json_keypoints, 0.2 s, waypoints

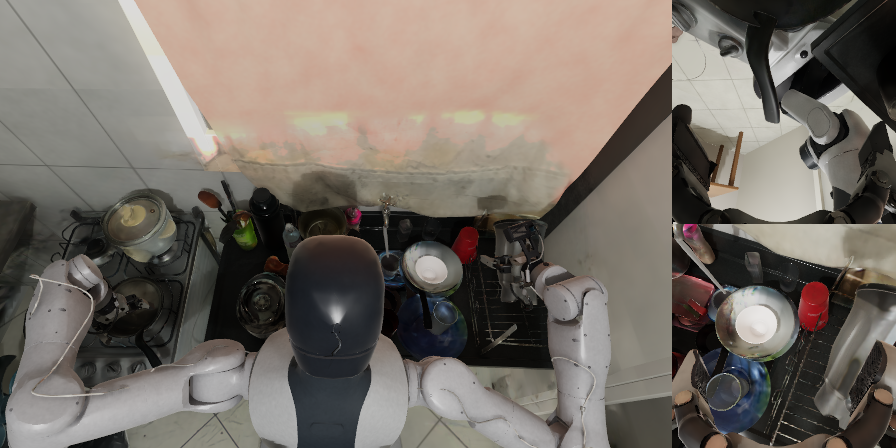R 356 -451 388, 76 29 -58, 36 -93 1, 121. L 148 565 274, -12 -11 -99, 69 -72 0, 121. Camera -119 -23 1280, 52 3 -85, 4 -100 -1
{"right": {"points": [264.2, -485.9, 458.1, 330.0, -385.8, 387.5, 381.1, -516.7, 389.4]}, "left": {"points": [162.0, 578.4, 392.9, 196.6, 514.2, 274.5, 99.2, 615.6, 274.5]}}

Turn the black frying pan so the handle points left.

{"left": {"points": [136.7, 591.2, 393.3, 177.0, 529.8, 275.2, 69.6, 620.5, 275.1]}}
